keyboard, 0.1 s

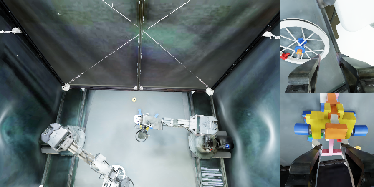R 69 1136 331, 6 97 25, -97 0 24, 32. L -150 1169 -55, -4 95 -30, -33 -30 -90, 30. Camera 1269, 2 90 43, 100 -3 0

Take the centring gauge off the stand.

R> f2
